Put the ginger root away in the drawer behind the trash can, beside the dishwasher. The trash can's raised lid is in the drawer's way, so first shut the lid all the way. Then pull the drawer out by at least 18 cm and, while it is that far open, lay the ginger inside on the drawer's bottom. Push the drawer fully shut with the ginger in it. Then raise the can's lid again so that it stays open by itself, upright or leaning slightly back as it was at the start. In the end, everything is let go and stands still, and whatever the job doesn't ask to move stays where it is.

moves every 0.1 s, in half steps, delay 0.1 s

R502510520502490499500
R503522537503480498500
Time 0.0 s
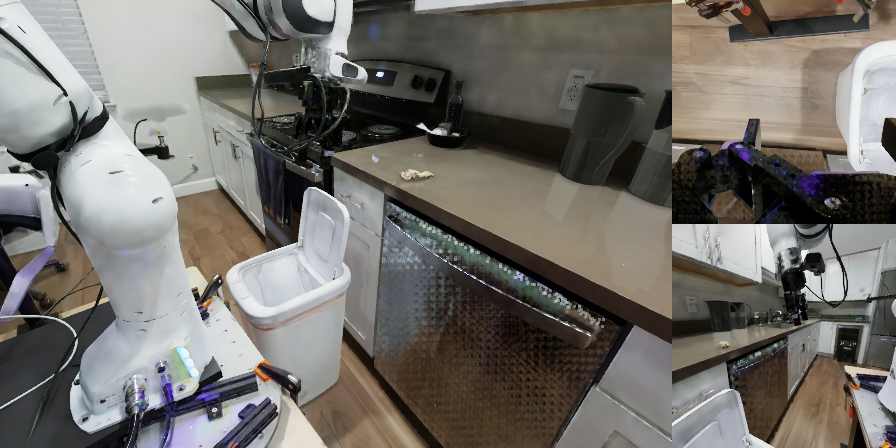C530 R488562413486596477443512581088e417462346

R503536563505468497500
R506546579505460497500
R507538565502466496500
R511540567502462496500
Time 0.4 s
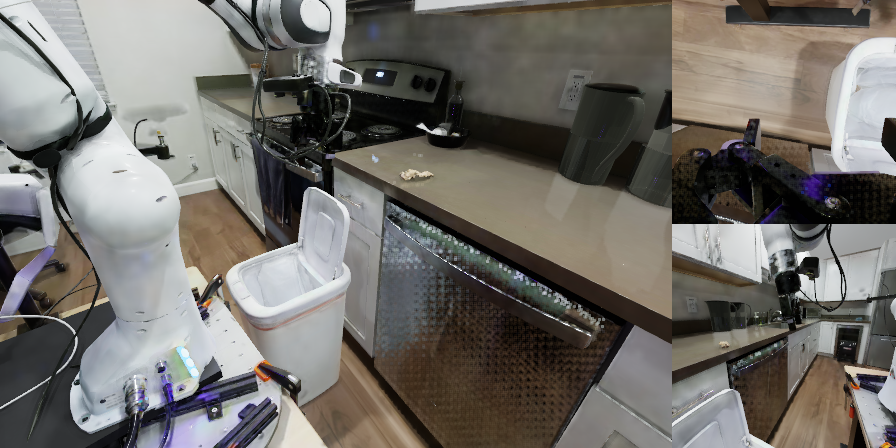C530 R487567421491597478433510574088e420462349

R515538574504458495500
R514526561505466497500
R514530568505462497500
R515532574504458495500
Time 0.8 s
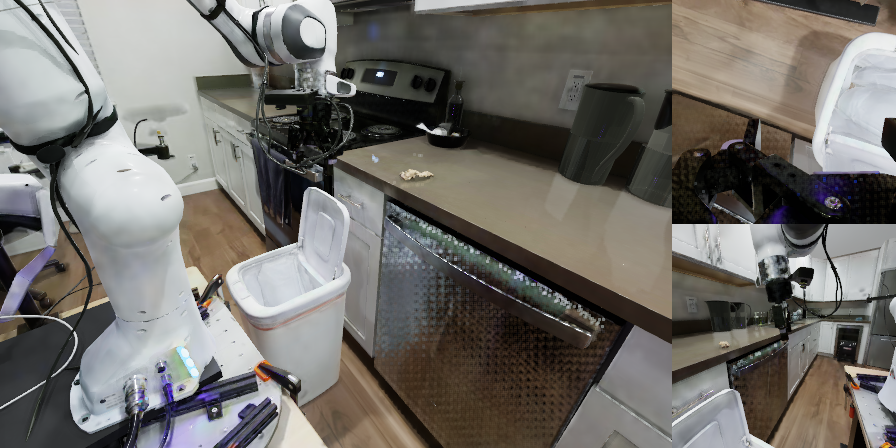C530 R487573430496598479421510561088e424462354

R516524560504466495500
R514530568504462495500
R513534575505458497500
R515540586506452494500
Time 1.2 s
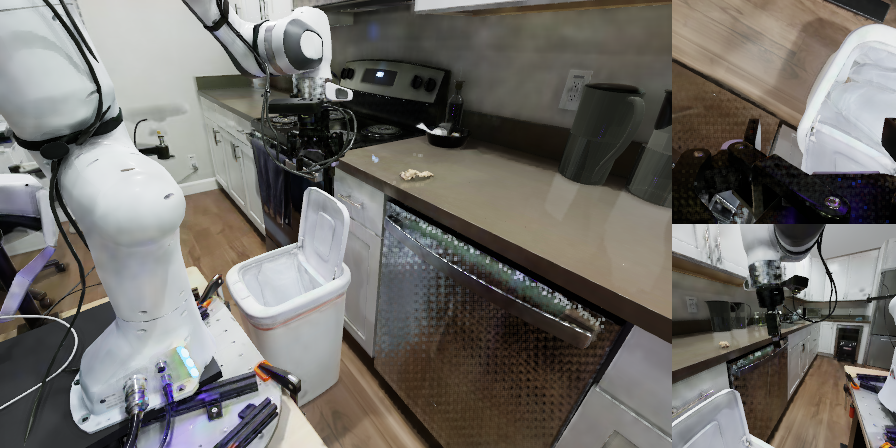C530 R488577439502598482412510546088e428462359

R514544593506448494500
R513548596507448496500
R513548596507446496500
R516548597507446496500
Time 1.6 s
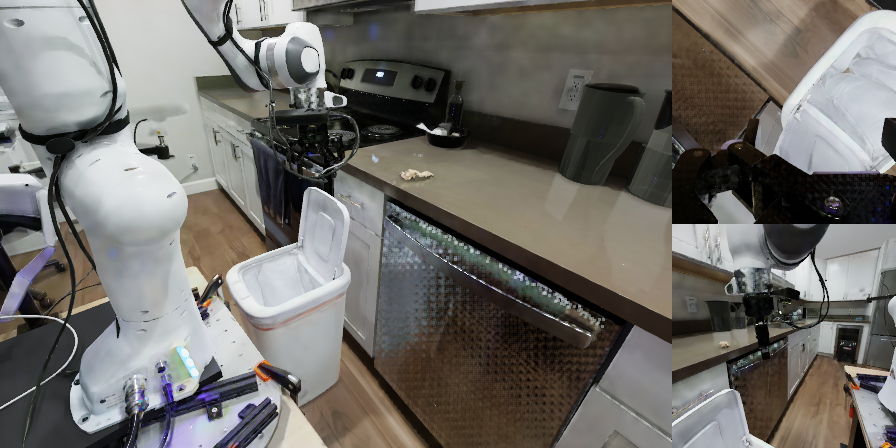C530 R489584451508599487404511524088e433463365

R516546597507446496500
R515548599507446496500
R514548600507446496500
R513548603506448494500
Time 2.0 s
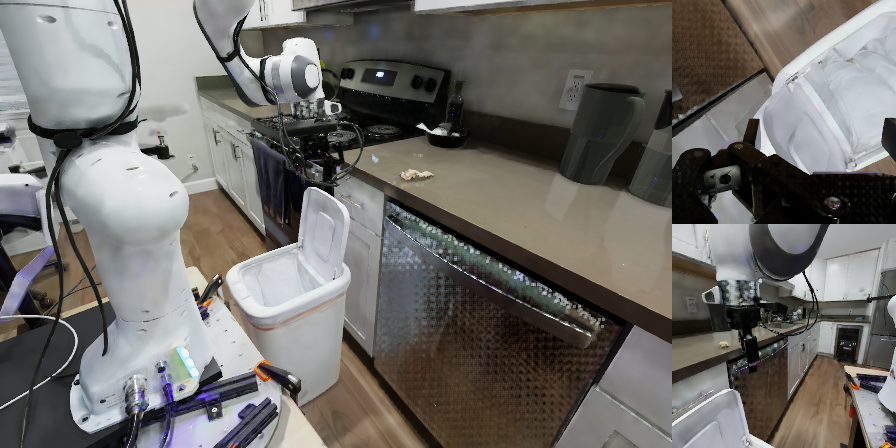C530 R490591463513599494401513499088e439466373

R513550603508448493500
R511536579505462497500
R510536577505462497500
R513534580505460497500
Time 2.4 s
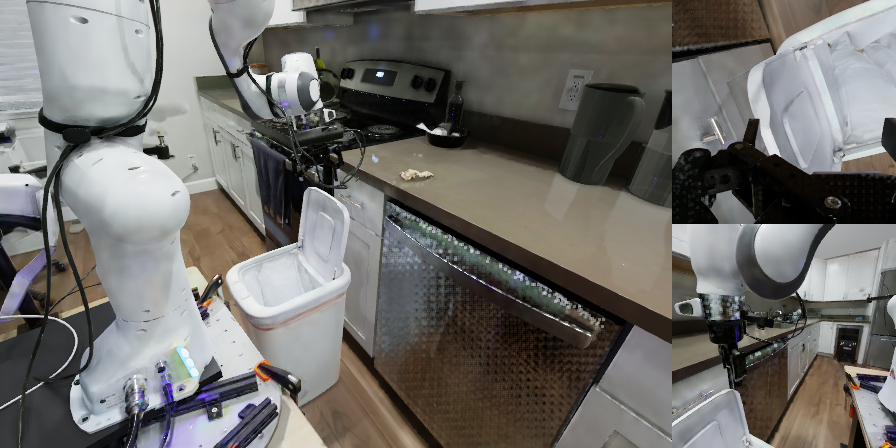C530 R491598475516599500404515477088e445470381

R513526571505466497500
R509528568505468497500
R509528564505470497500
R510526561505472497500
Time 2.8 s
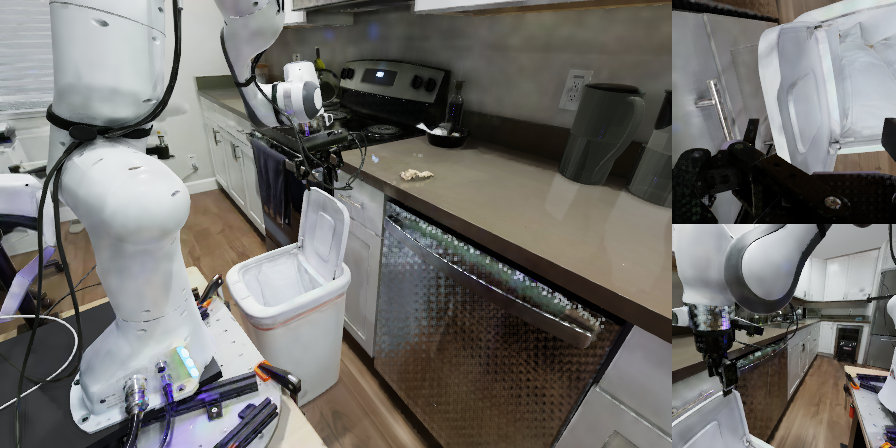C530 R491602483517598505409517463088e449474386

R508522555505476497500
R508516546503480498500
R507512540503482498500
R507510537503484498500
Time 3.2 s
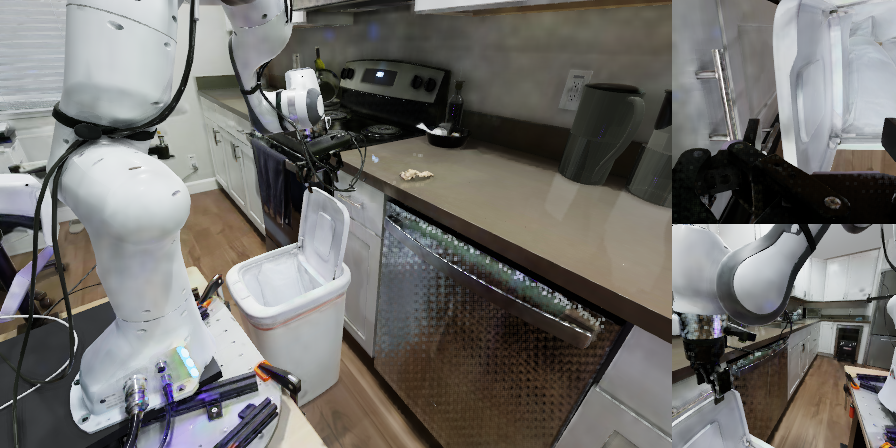C530 R492606489517598508414519453088e452477390

R506508535503486498500
R505508534503488498500
R505508534503488498500
R504508532502488496500
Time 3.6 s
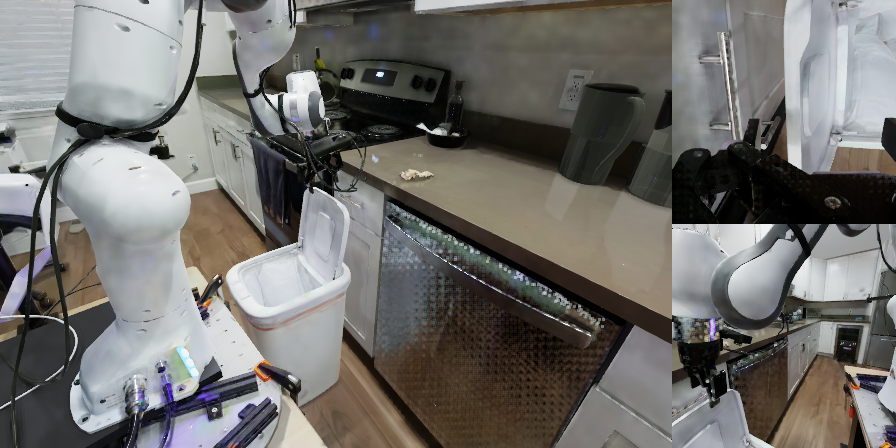C530 R492607492517598510416519450088e453478392

R505506525501490497500
R505504520502492499500
R505502518502494499500
R506500515
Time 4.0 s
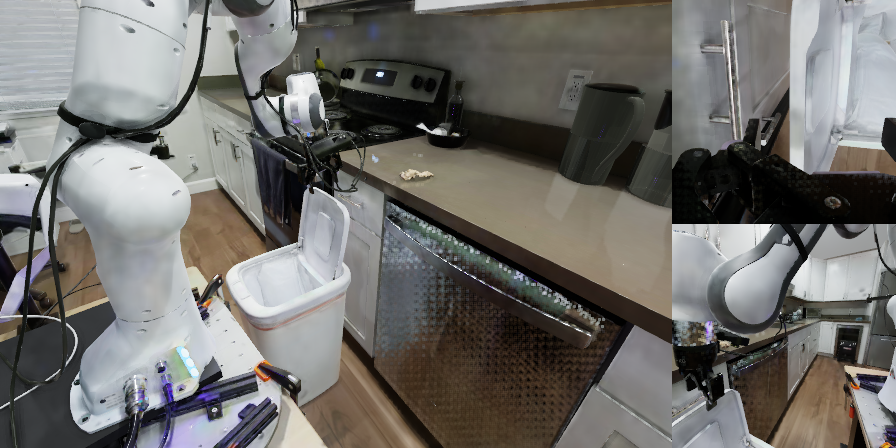C530 R492608494517598510417520447088e454479393

R505498513
R505498513
R504498511
R502500508
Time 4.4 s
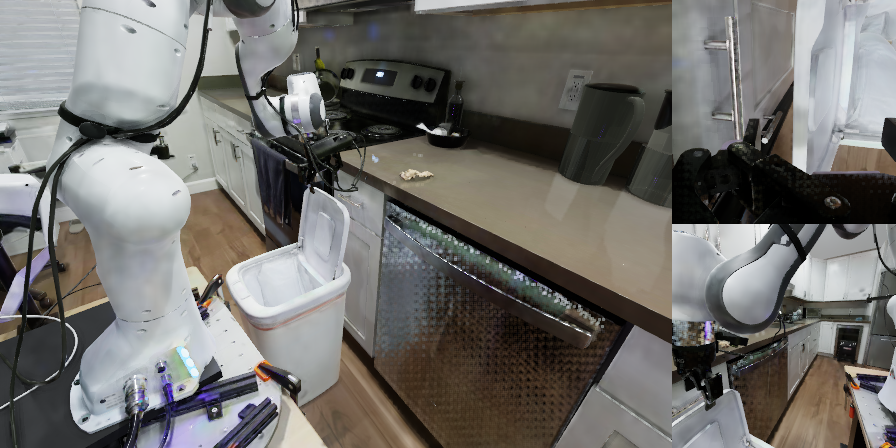C530 R492608495517598511418520446088e454480393

R502502503
hold
hold
hold
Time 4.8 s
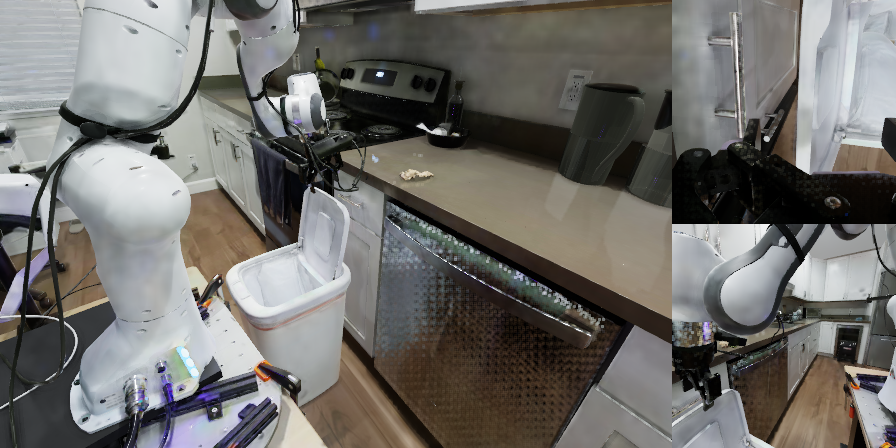C530 R493608496517598512419521446088e455480394

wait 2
R501526502
R502556503
R503584505
R506602506
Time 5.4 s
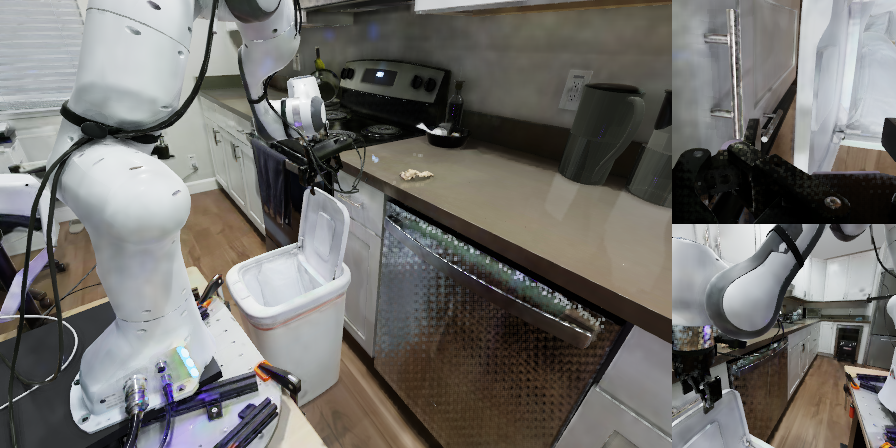C530 R492613496517598512420520444088e456483396

R507584508
R497572502
R486558496501504497500
R467530482501504495500
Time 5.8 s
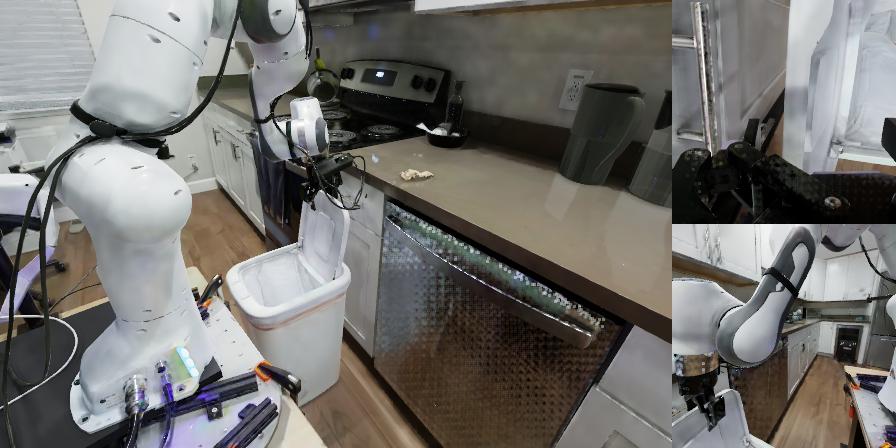C530 R492626496516598512420520443088e459488401

R453506469503506494500
R436492452506506490500
R427484436508506486500
R438480436506508487500
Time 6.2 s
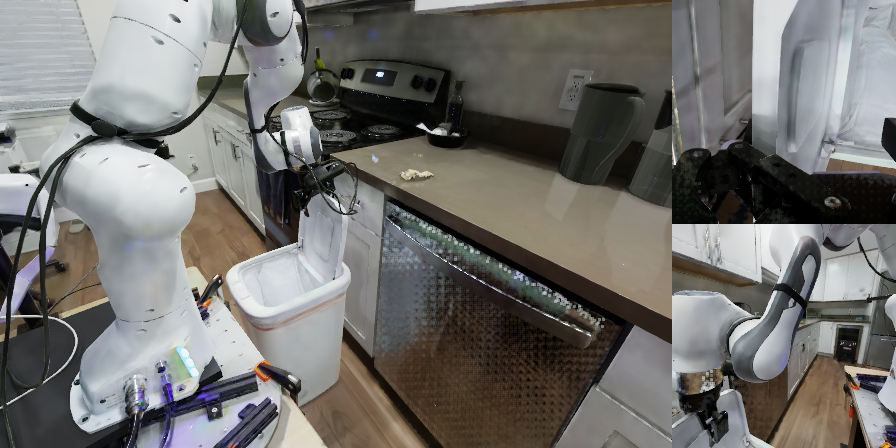C530 R485629495518597514421523443088e456488403

R433480427506508487500
R432480426510508485500
R450482436509508488500
R447488436511508487500
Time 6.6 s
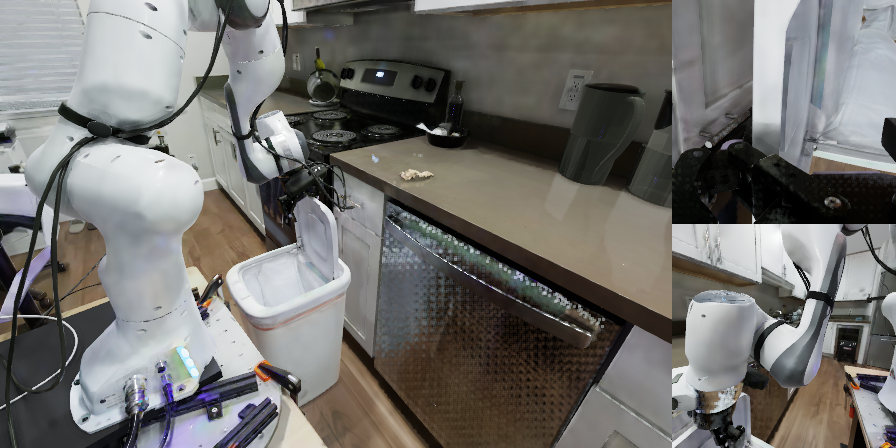C530 R476629488525595518424531443088e447484402

R449492439512510484500
R448498442513510483500
R445502444513510483500
R443510448516510484500
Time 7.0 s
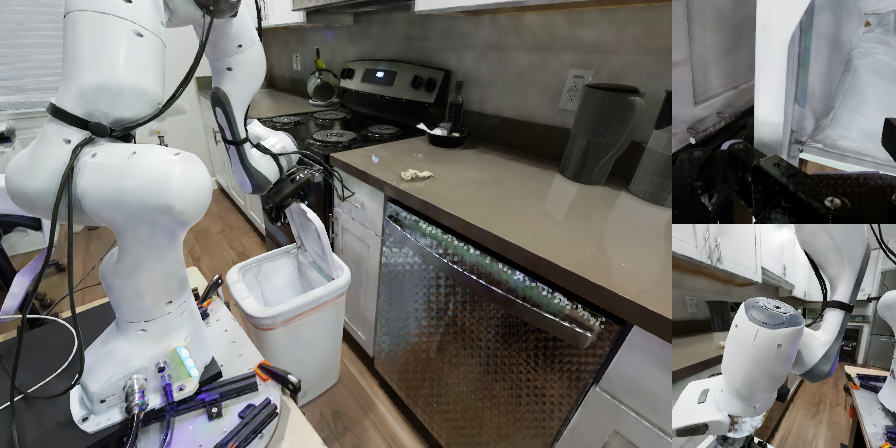C530 R468631481533592523427540445088e437482403

R443516449520508482500
R446532450518510483500
R452546452517510481500
R455552457517510481500
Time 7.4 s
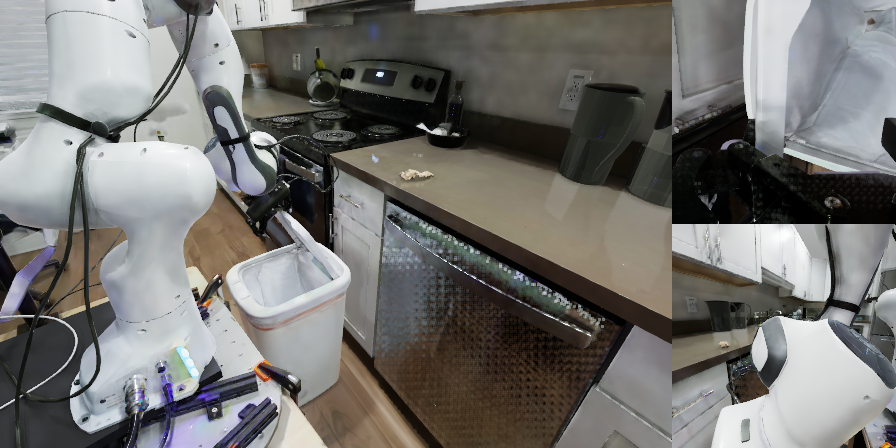C530 R458635474540587529430549448088e426483405

R457562460514508485500
R459566464510508490500
R466564469509508492500
R472568472505508497500
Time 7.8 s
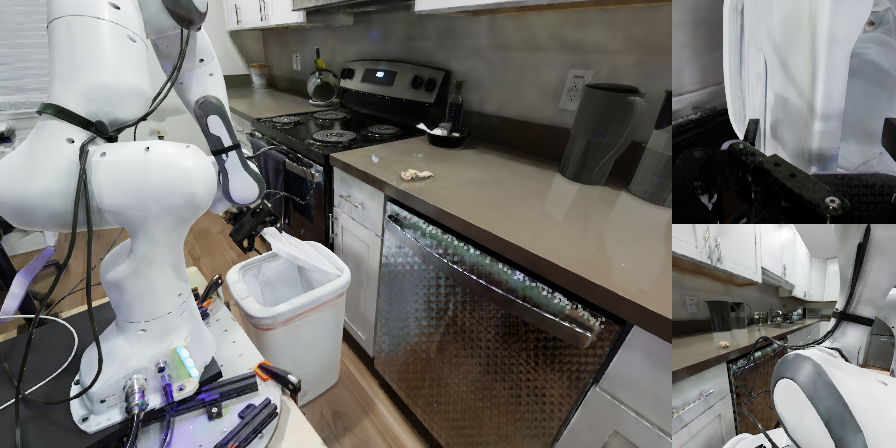C530 R449647467546583532433556451088e420488410

R475574477503506501500
R484564488504506502500
R488564495502506503500
R492568498501506506500
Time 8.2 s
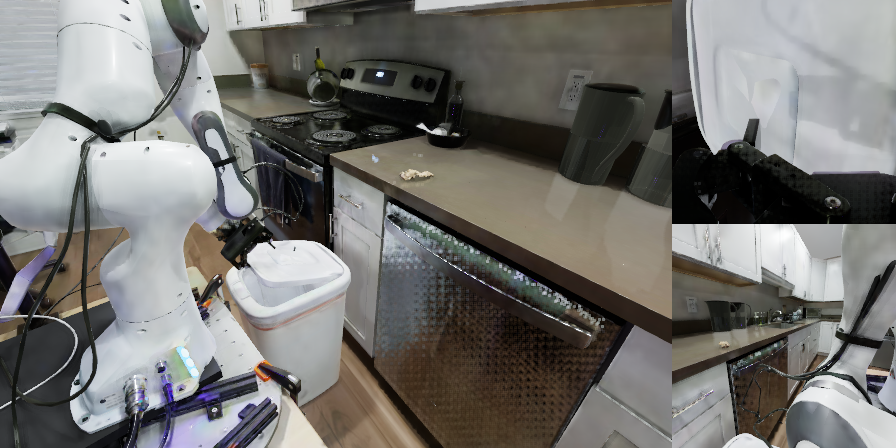C530 R444656463545584531433555450088e418494415

R494568497499506507500
R494570497499506507500
R494564497499506510500
R492556498499506510500
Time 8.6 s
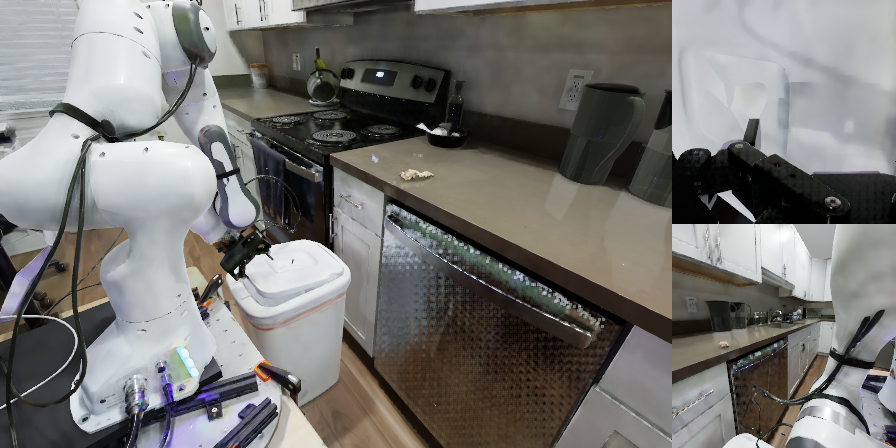C530 R442666461543586529431552449088e418501419

R484536493499506510500
R477518488500506509500
R473492485501506506500
R472474484501506506500
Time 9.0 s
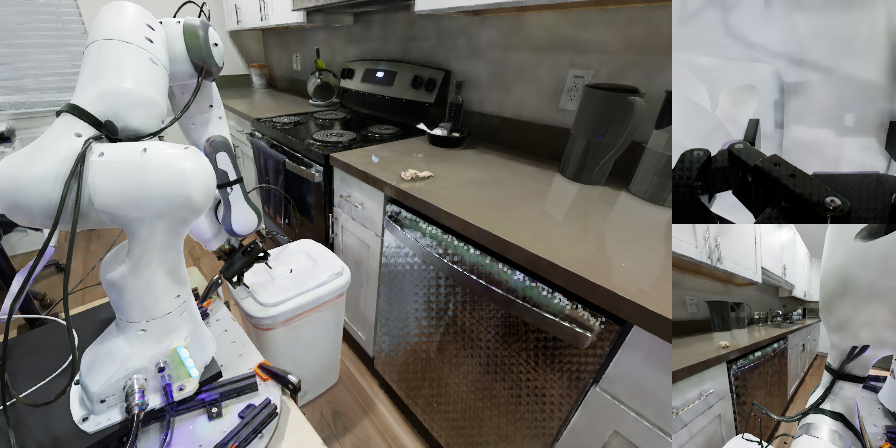C530 R439672460540588527429548448088e419506422

R477450483504506502500
R483426482504506500500
R491430484504508500500
R497440486503506498500
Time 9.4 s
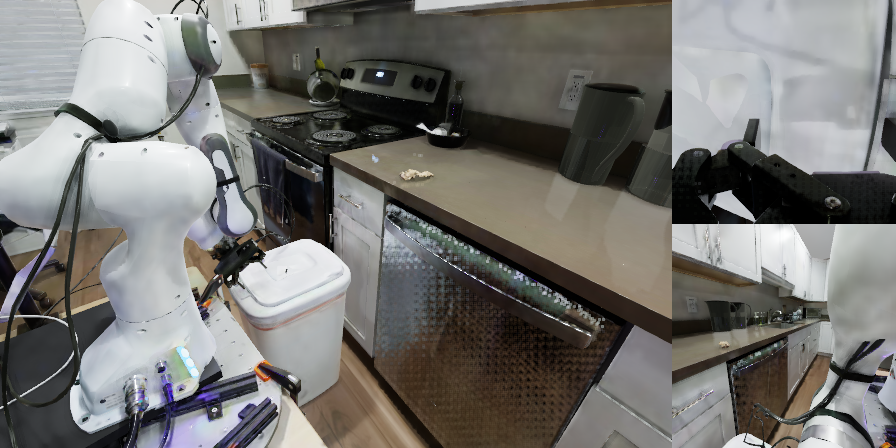C530 R436670459539588527429547448088e419504421

R504456486
R506468487
R509474488
R507476489
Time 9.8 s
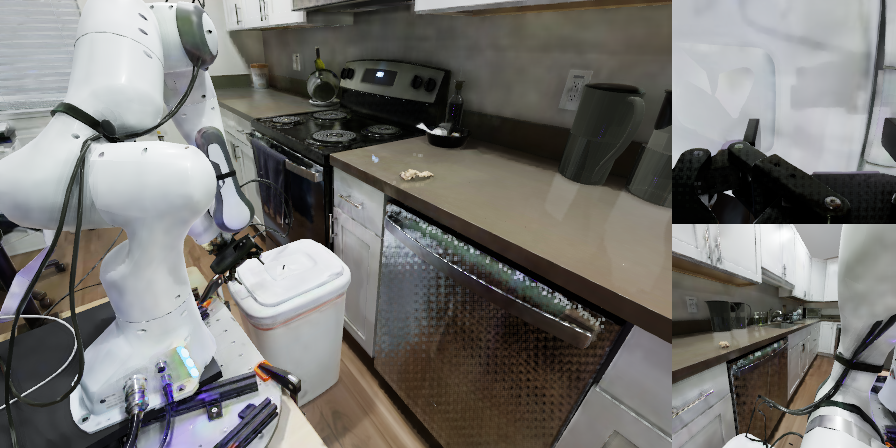C530 R435666458538588528428547449088e419500419

R508476493
R507480496
R507486501
R507494501
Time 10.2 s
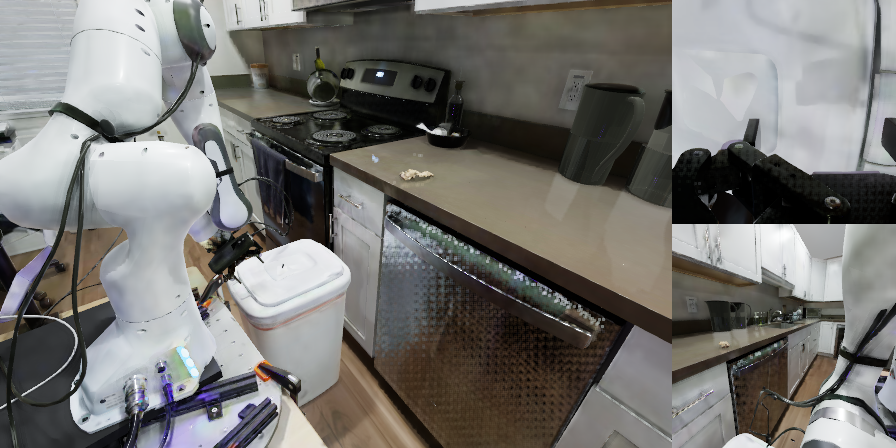C530 R435664457539588527427548450088e419498418

R504500500
R503504501
R501506502
R499506503
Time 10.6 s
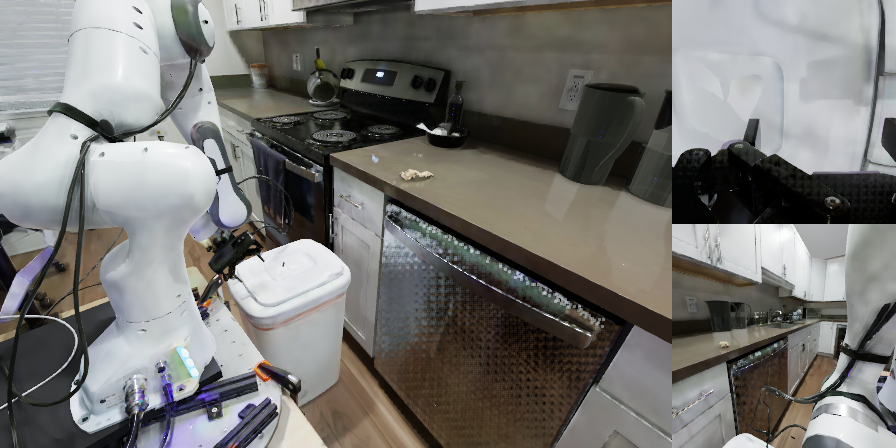C530 R436663457540587527428549451088e418497417

R499506503
R499506503
R499506503
R499506503
R499506503
R499506503
R499506503
R499506503
R498506501
R498504501
hold
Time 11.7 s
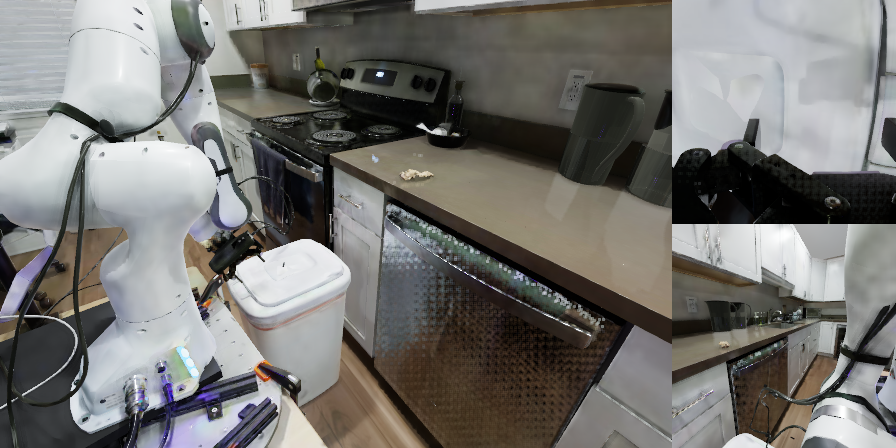C530 R436663457540587527428549451088e418498417

hold
hold
hold
R519484512502500499460
R542470525504502495460
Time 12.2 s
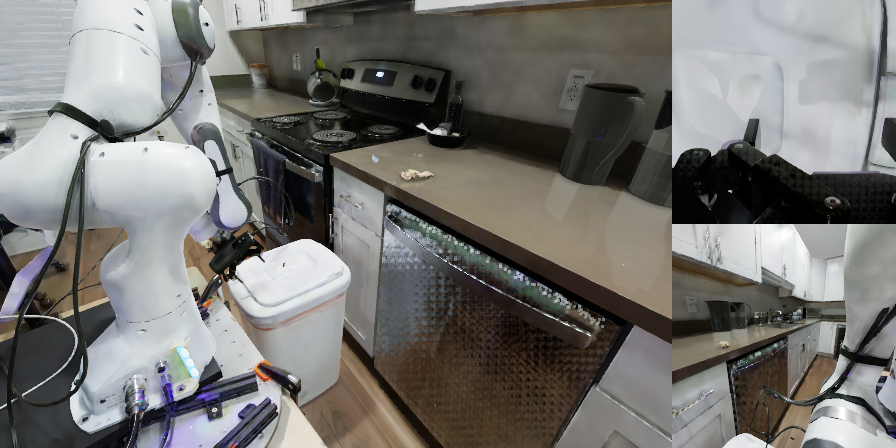C530 R436663458541587527428549451086e418498417

R563456538507502492460
R578444543507500489468
R581436546507500489476
R581432546507500489485
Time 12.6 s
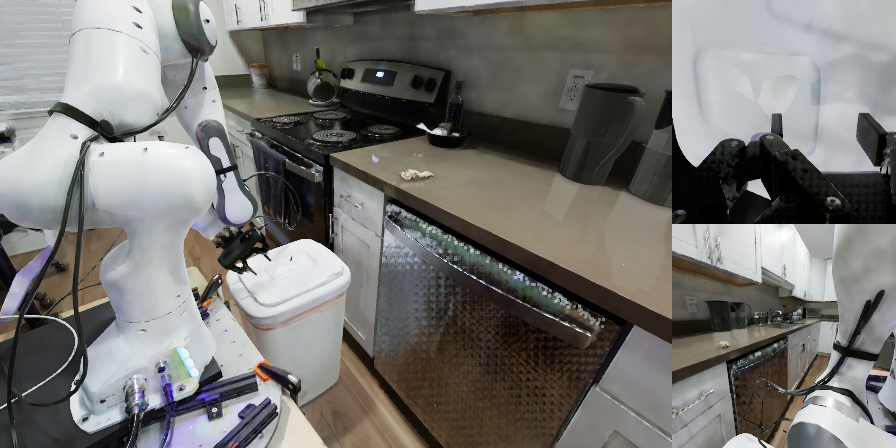C530 R443660463544585530430553453053e420497417

R580430544507500489494
R579432542507500489500
R579432542508500486500
R579434542508500486500
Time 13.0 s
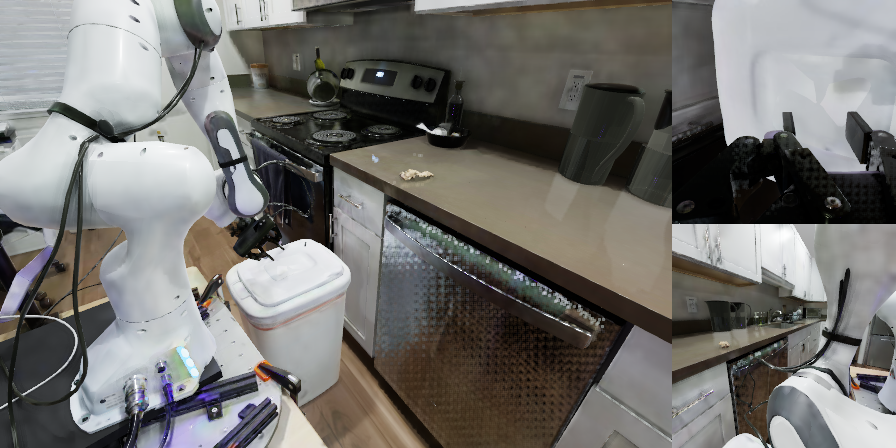C530 R455652470549581532432559456042e424494415

R577434542506500487500
R577434542507498489500
R578434541507500489500
R579434542507500489500
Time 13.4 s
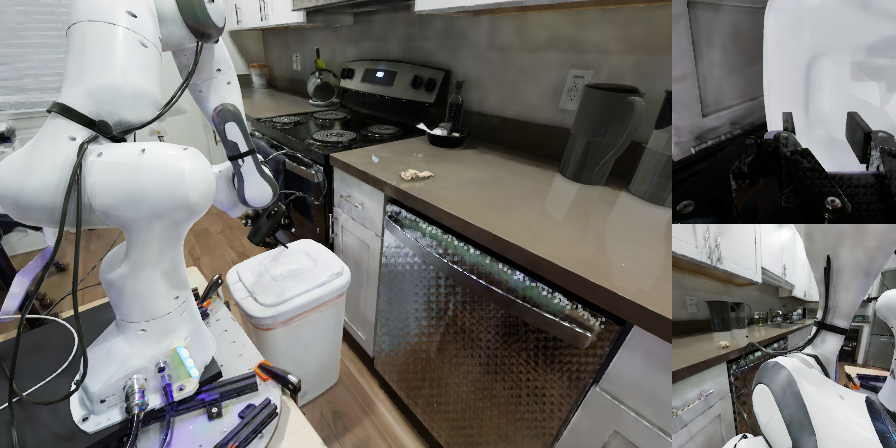C530 R466645477555576535436565459042e427491413

R579436542506498487500
R579436542506498487500
R579436542506498487500
R578436543509498488500
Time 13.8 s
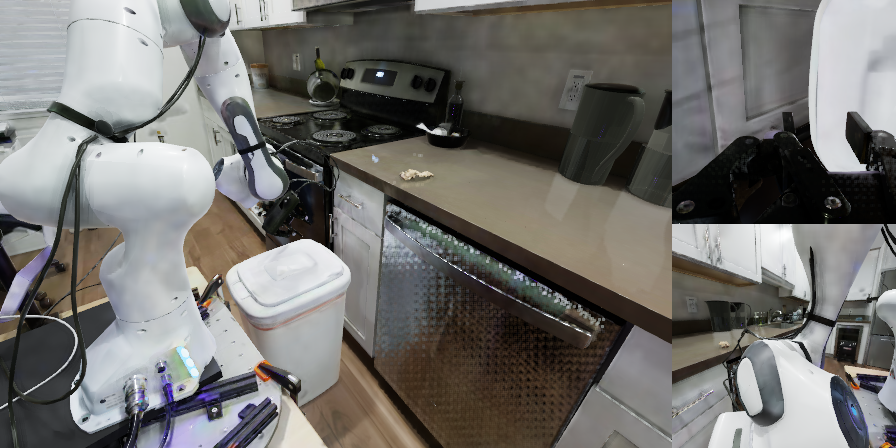C530 R477637484559571537440570462043e430490411

R578436543509498488500
R579436542506498487500
R579438542506498487500
R579438542506498487500
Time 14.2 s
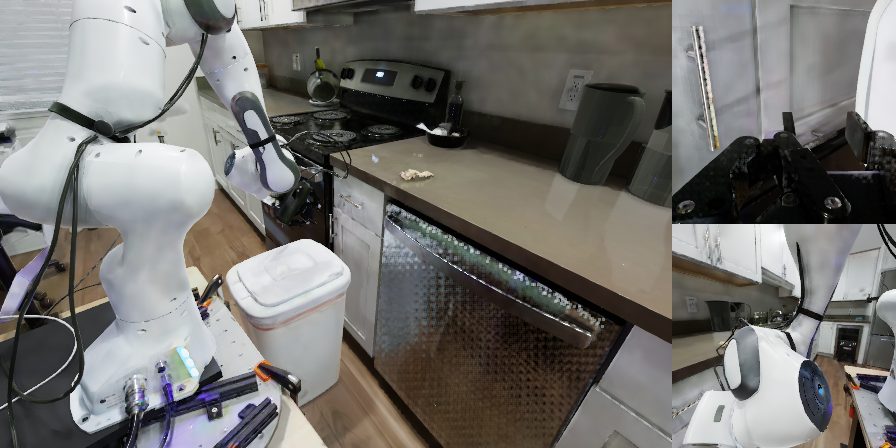C530 R488630490564566540444575465043e433489411

R579440542506498487500
R583452545506498487500
R581464546506498490500
R566480536502498492500
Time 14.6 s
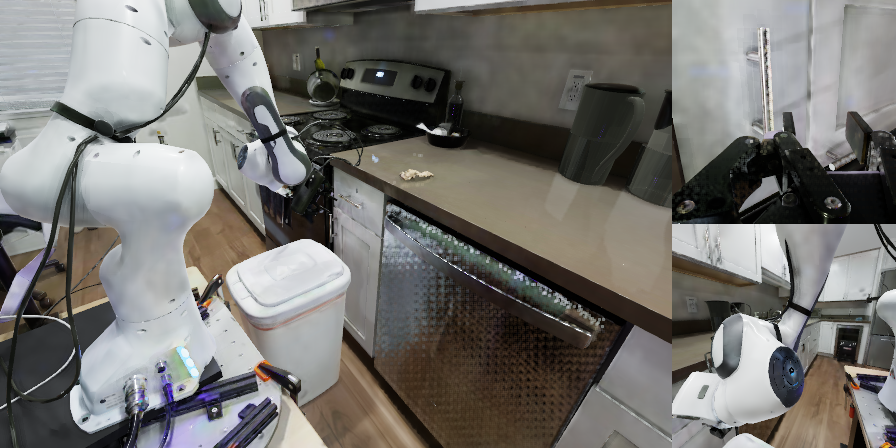C530 R499622497568560542448580469043e435489410

R557500532501498495500
R548514528
R541522527
R533520522
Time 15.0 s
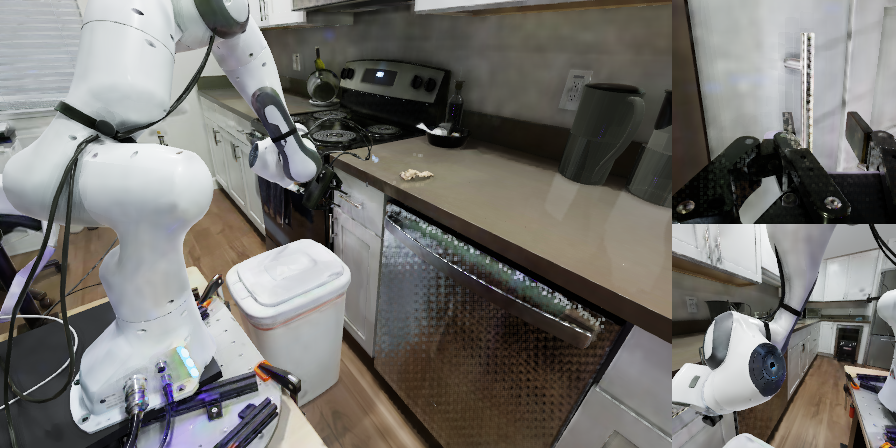C530 R507620501570557543451582471043e438491412

R528520521
R522520518
R519520517
R516520516498494504500
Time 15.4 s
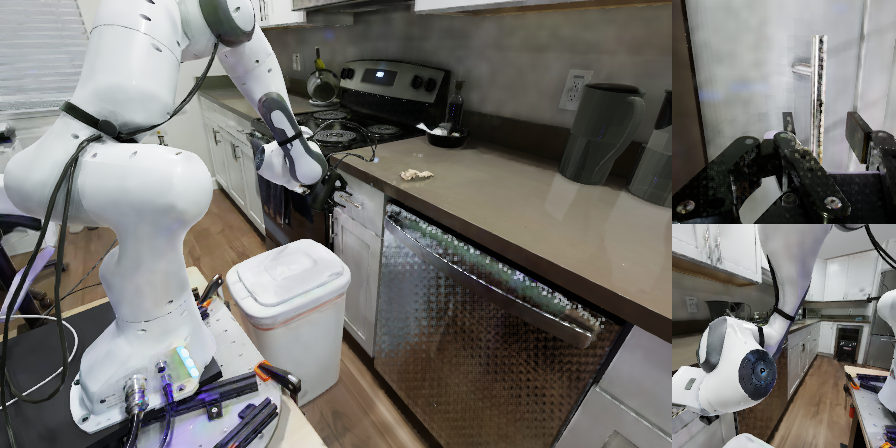C530 R512622504571556543452583471043e440495414

R515520514498494504500
R515520514498496504500
R513518511499496505500
R508516509499496505500
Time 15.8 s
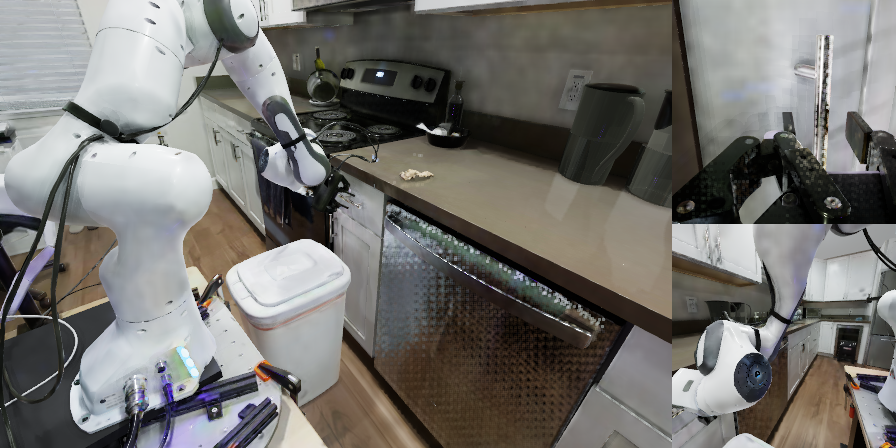C530 R514623505571556543453583471043e441497416

R504512507499496505500
R501510506499496505500
R500508504499496505500
R499508503499496505500
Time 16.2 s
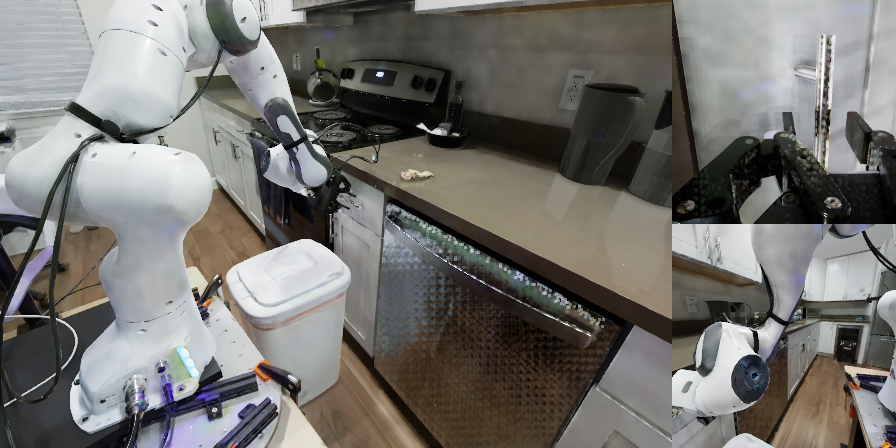C530 R514624506571556543453583471043e441498416

R501506502
R503504501
hold
hold
